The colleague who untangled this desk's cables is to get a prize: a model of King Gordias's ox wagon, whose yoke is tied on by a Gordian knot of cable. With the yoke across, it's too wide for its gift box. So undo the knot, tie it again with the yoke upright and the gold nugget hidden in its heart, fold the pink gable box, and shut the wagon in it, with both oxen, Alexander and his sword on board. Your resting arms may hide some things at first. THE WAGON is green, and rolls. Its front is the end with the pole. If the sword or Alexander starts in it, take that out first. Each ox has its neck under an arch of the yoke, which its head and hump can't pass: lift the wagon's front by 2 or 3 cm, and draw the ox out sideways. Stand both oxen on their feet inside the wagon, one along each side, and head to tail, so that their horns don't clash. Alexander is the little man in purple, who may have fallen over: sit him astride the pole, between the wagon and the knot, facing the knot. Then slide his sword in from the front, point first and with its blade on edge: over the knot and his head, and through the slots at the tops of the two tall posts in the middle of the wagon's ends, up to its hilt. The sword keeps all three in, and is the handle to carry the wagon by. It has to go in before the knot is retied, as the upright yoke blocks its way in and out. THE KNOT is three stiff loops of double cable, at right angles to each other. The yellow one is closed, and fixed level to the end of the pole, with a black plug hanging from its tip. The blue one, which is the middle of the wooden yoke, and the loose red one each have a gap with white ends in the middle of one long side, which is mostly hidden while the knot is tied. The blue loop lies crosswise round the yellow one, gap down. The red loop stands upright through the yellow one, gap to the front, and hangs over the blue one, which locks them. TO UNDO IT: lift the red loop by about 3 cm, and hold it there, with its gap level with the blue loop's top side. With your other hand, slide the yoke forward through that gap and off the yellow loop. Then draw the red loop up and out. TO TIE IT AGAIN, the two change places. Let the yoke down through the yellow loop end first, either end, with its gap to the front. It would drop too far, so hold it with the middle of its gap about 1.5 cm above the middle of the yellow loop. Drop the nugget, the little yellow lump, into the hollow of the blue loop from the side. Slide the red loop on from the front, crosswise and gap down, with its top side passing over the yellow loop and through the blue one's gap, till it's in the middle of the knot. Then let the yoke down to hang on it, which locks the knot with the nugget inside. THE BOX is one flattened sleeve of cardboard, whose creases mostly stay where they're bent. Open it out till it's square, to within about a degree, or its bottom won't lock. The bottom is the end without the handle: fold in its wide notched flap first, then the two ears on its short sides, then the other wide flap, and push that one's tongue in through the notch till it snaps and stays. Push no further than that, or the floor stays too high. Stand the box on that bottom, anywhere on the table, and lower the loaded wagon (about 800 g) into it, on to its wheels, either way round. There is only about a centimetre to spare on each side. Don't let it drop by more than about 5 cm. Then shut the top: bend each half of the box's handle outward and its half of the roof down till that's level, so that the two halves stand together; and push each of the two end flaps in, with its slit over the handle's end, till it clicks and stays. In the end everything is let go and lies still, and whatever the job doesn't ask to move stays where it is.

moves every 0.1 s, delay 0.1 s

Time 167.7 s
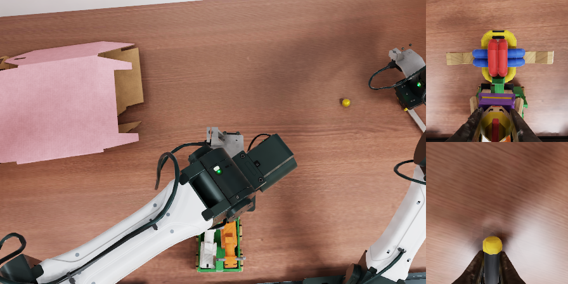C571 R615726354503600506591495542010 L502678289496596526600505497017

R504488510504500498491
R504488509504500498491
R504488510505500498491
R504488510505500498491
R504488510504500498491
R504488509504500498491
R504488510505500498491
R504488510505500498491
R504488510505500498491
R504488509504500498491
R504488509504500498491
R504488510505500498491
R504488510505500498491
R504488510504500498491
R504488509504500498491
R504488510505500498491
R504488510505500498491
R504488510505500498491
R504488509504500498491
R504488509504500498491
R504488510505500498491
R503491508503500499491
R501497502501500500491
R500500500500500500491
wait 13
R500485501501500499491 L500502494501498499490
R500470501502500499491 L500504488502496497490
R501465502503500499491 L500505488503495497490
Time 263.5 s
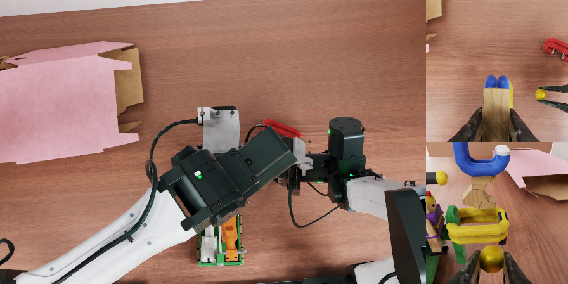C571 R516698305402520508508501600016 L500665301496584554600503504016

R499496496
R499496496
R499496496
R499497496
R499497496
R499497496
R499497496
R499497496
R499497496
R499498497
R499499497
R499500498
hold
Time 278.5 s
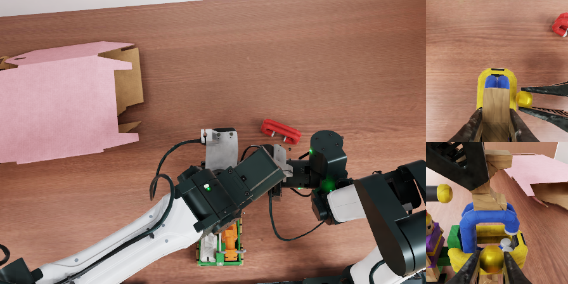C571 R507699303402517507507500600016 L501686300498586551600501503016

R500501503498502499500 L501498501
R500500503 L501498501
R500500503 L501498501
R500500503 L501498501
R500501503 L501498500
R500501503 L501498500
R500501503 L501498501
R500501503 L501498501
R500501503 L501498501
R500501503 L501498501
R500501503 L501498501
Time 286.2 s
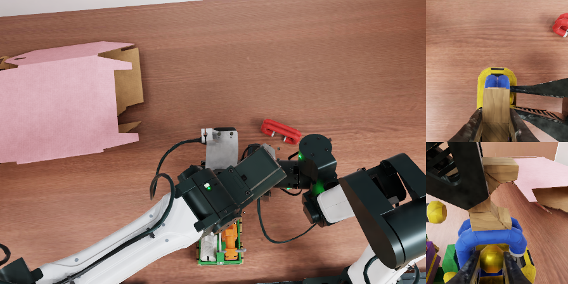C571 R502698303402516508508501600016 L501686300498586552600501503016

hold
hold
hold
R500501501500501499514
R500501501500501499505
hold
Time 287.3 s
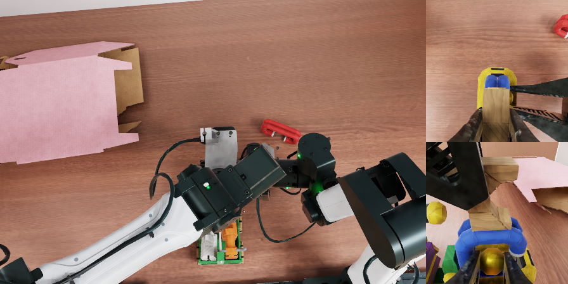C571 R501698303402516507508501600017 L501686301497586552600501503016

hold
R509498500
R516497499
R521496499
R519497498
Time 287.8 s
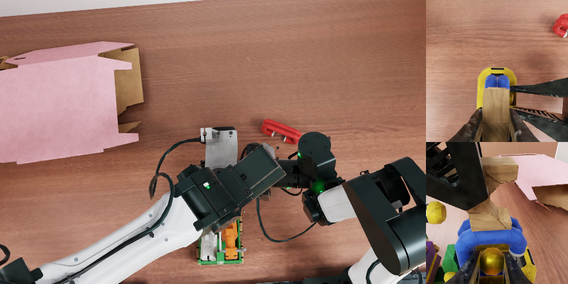C571 R502698303402518508508502600017 L502686300499586551600500502016

R520496497 L497501499
R521496497 L495501500
R519494496 L496501500
R516493493502497503500 L496501500
R514491491502495503500 L496501500
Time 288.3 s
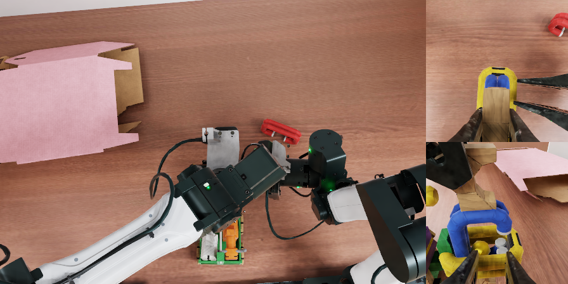C571 R508699305403520512513503599020 L502686300500586551600499502016

R514491489502495503500 L496501500
R513488490504495504500 L496501500
R510489491504495505500 L496501500
R508491490503495505500 L496501500
R506492490501495504500 L496500500
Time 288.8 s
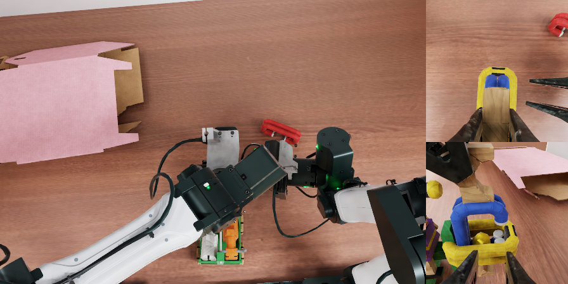C571 R511699305403521512513503599020 L502686300500586551600499502016

R506493490501495504500 L497500500
R506493491501496504500 L498500501
R506492492502496504500 L498500501
R505492492502496504500 L498500500
R506492492502496504500 L498500500
R506492492501496504500 L498500501
R506492492501496504500 L498500501
R505492492501496504500 L498500500
R505492492501496504500 L498500500
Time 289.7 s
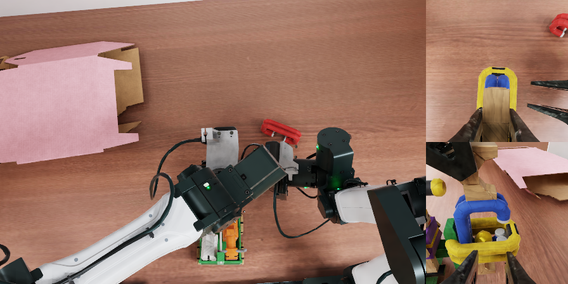C571 R511699304403521511512502599020 L502686300499586551600499503016

R505492492501496504500 L498500500
R516490502501497503540
R527488513501499503540
R529479521508499504528 L498500501
R528477527513500503511
R529482528513501501505
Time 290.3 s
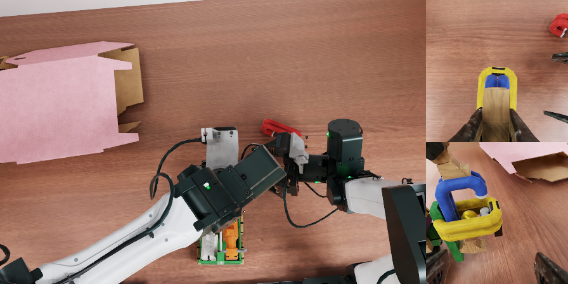C571 R519701309405526514518513598070 L502686300499586551600499503016

R528485528514502500500
R531487528514503499500
R535492527510505497500
R535494527510506497500
R537496526510505496500
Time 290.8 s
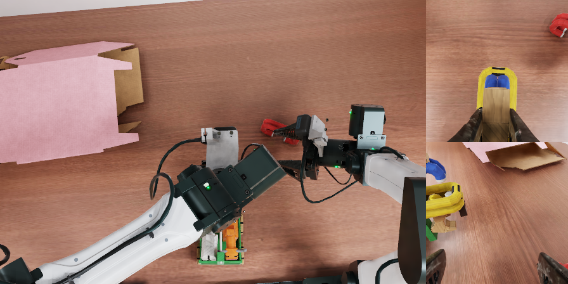C571 R531701319409534523527508596070 L502686300499586551600499503016

R540500523508505496500
R539500521509505496500
R538506519509504496500
R535511515508503497500
R533514514507503498500
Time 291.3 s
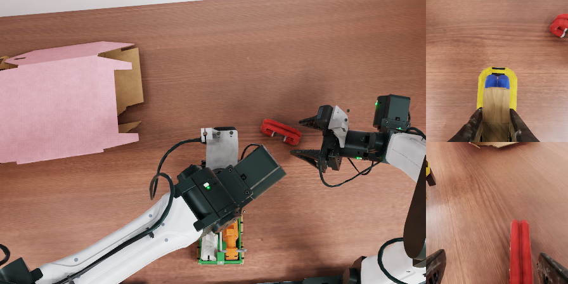C571 R544706324414543528534507594070 L502686300499586551600499503016

R524507511507502500500
R521503510507502501500
R520502509506502502500
R520502508505503503500
R518501508505502503500
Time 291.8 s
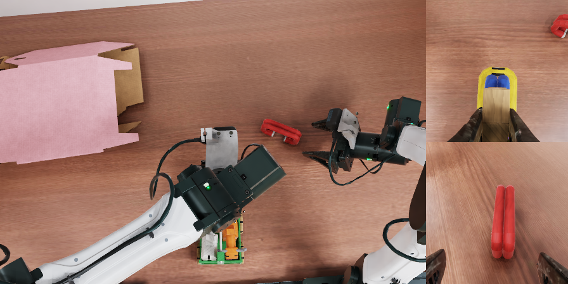C571 R552713325417548530536504593070 L501686300499586551600500503016

R515498508506502503500
R514497509506502504500
R514497508505503504500
R514497508505503504500
R513497508505504504500
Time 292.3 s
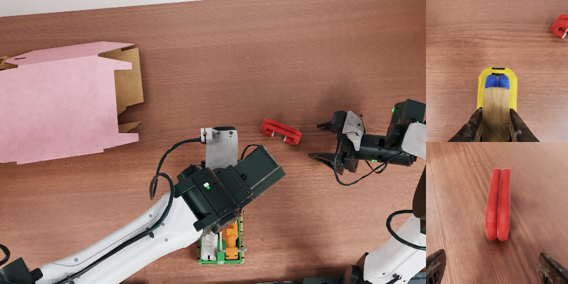C571 R555716325418549529536504593070 L501686300498586551600500503016

R513497508504504504500
R511495508504503505500
R509494508505503505500
R507492508505503505500
R507492507505503506500
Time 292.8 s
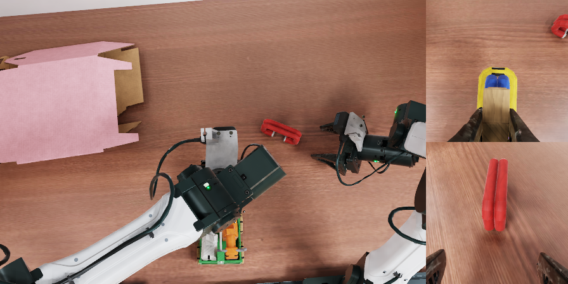C571 R557717325419551529536503593070 L501686300498586551600500503016

R507492507504503506500
R507491508505503506500
R507491508504504506500
R507491508504504506500
R507491508504504506500
R507491508504504506500
R507491508504504506500
R507491507504504506500
R507491508504504506500
R500493506505505506495
R493495503504506506495
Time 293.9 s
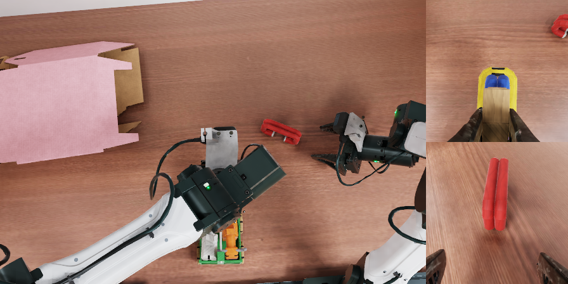C571 R557718327420551531536500593068 L501686300498586551600500503016

R485497497501506507492
R480496494498506508492
R480498499497505509492
R482501500495504510492
R484502500494503510492
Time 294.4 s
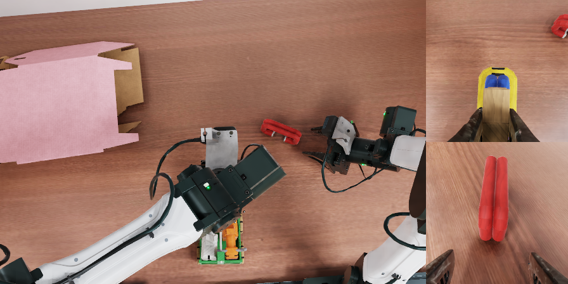C571 R552721327421550536540496592055 L501686300498586551600500503016

R487504497493503509493
R488504496494502508500
R489502497496502508500
R490500499497501508500
R491500498497501508500
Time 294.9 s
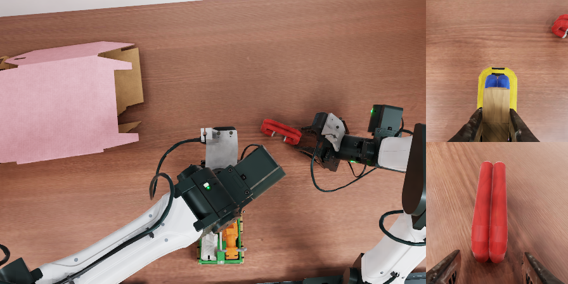C571 R547723330421550536541499591047 L501686300498586551600500503016

R492499498498501507500
R495497498499501507500
R497496497498500507500
R498496496498500507500
R498496496499500506500
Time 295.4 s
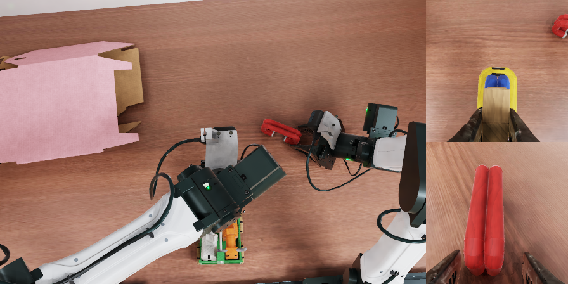C571 R546724331421550537542499591047 L501686300498586551600500503016

R498496497499500506500
R498496497499499507500
R498495497500499507500
R498495497500499507500
R498494498501499507500
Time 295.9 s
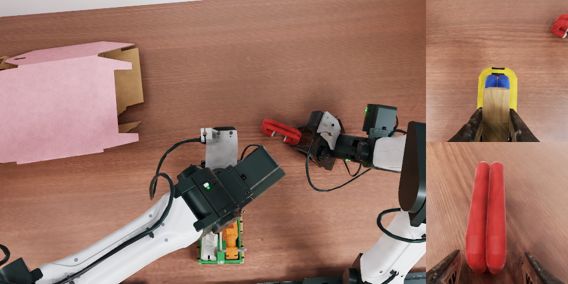C571 R546724330422551536542500591047 L501686300498586551600500503016

R498494498501499507500
R498494498501499507500
R498493498501499507500
R498493498501499507500
R498493497500499507500
R498493498500499507500
R498493498501499507500
R498493498501499507500
R498493498501499507500
R498493498501499506500
R498493497500499507500
R498493498500499507500
R498493498501499506500
R498493498501499507500
R498493498500499507500
R498493498500499507500
R498493498501499506500
R498493498501499506500
R498493498501499506500
R498493498501499506500
R498493498501499506500
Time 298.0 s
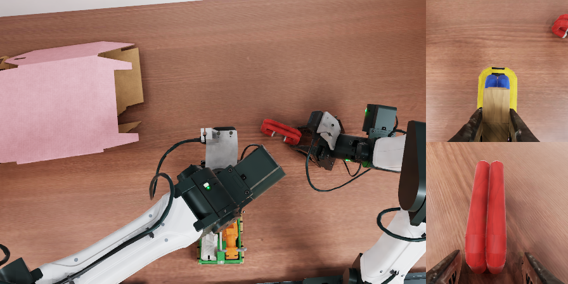C571 R546724330421550536542500591047 L501686300498586551600500503016

R498493498500499506500
R499495497500500505500
R499498498499500503500
R500499498
R501500497
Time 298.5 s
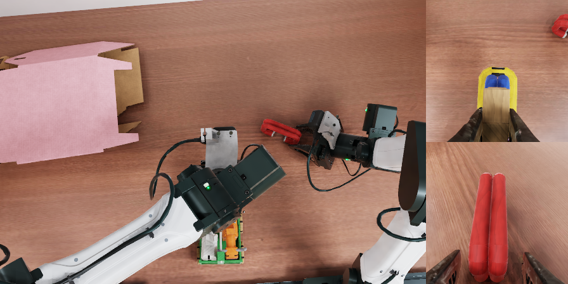C571 R545722331419546536541500591047 L501686300498586551600500503016

R501500497
R501500497
R501500498
R501500498
R501500498
R501500498499501501460
R501500498499501501460
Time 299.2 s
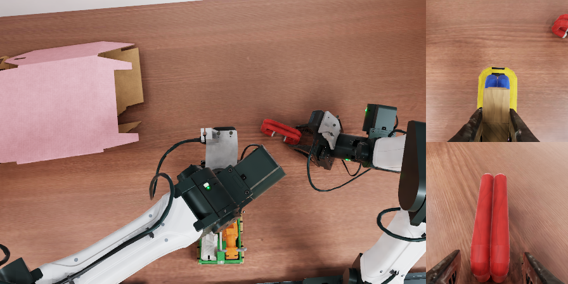C571 R545722330419546536541501591023 L501686300498586551600500503016

R501500498499501501478
R501500499500500501478
R501500498500500501478
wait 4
R501501499
hold
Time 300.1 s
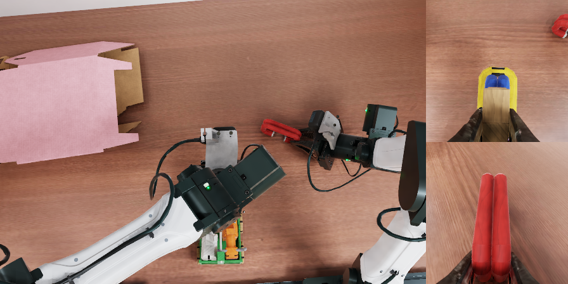C571 R545722330418546536541502591023 L501686300498586551600500503016

hold
hold
hold
R498476502502499499490
R495451504503498499490
R482445508507494499490
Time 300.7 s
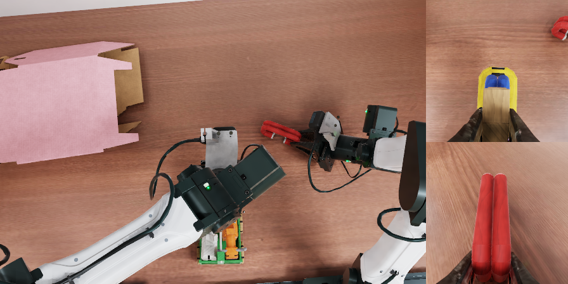C571 R544720327418547532541509591023 L501686300498586551600500503016

R471450515513490498490
R468467511509489499490
R463480504504488500490
R460484503502487500490
R464486504502489500490
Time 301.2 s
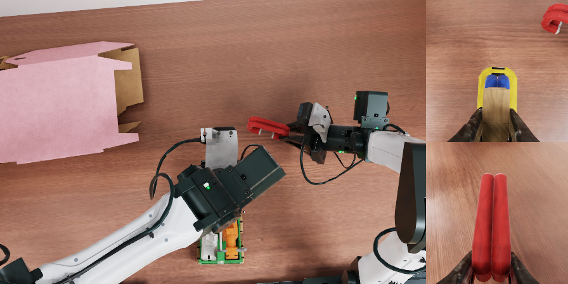C571 R533710328414545523527502596023 L501686300498586551600500503016

R463486504502489501490
R461487503501488501490
R464487503501489501490
R462486503503488501490
R462486502503488501490
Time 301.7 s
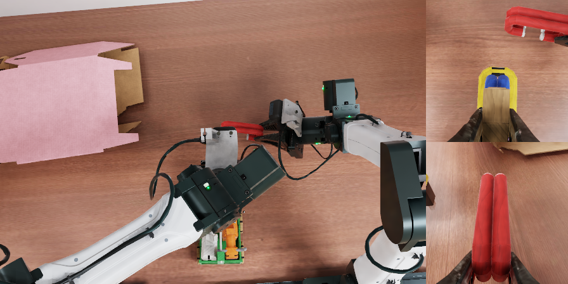C571 R519707327411545510512501599023 L501686300498586551600500503016

R463486501504488501490
R474487495504492500490
R483489490504495500490
R488490487503497499490
R490490486503498499490
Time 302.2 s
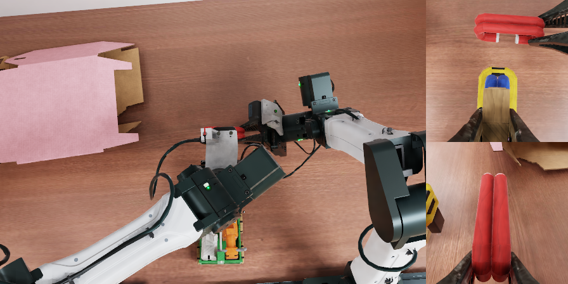C571 R511707324410544501502501600023 L501686300498586551600500503016

R490488488504498499490
R491488491503498499490
R492490491503499499490
R492491492503499499490
R495494494501499500490
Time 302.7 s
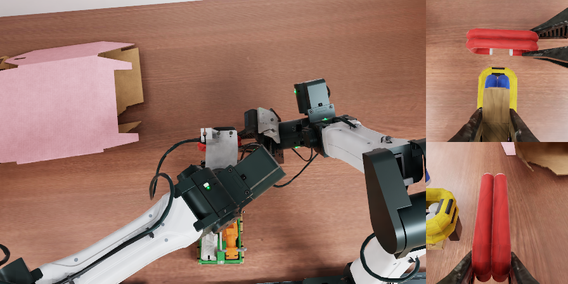C571 R509706320410544499500500600023 L501686300498586551600500503016

R497496498500500500490
R498495500
R497495499
R497495500
R498495500
R498495500
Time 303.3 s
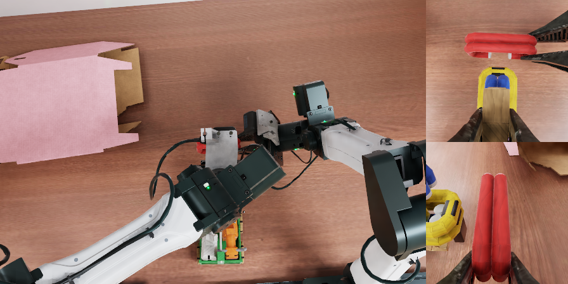C571 R509706319410544499500501600023 L501686300498586551600500503016

R497495499
R497495499
R498495500
R497495500
R497495500
R497495500
R497495500
R497495500
R498495497
R498495493500499501490
R499496491
R498495493
R497494495
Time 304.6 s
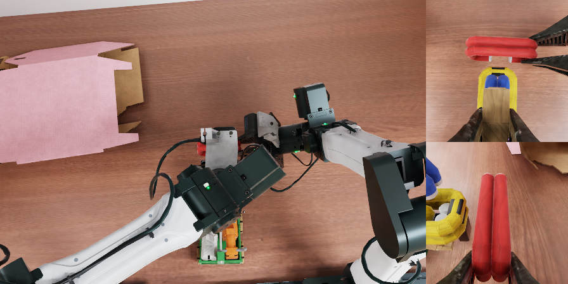C571 R509706318410544499500503600023 L501686300498586551600500503016

R497493497
R497494498
R497494498
R498494498
R498495498
R497494498
R497494498
R497495498
R497494498
R498494498
R498495498
R498495498
R498494498
R498495498
R497494498
R497495498
R498495498
R498495498
R498494498
R497494498
R498495498
R498495498
R498495498
R497495498
R497494498
R498495498
R497493497
R497492496501499502490
R497492496
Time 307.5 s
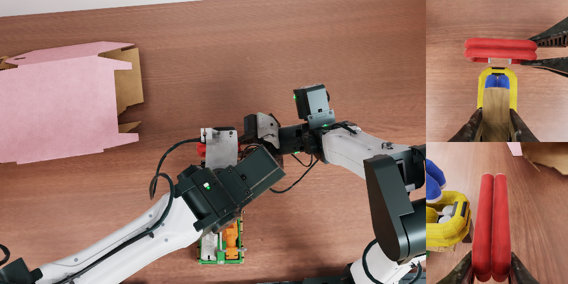C571 R509705317410543499500502600023 L501686300498586551600500503016

R497494497
R498498499
R499500500
hold
hold
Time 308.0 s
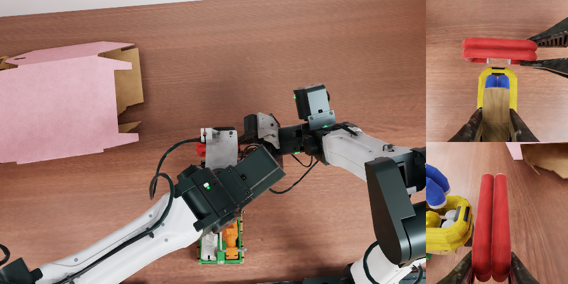C571 R508704317409542499499502600023 L501686300498586551600500503016

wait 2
R500501496500500500490
R500501493
R500501491
R500498491
R499496492
R499496492
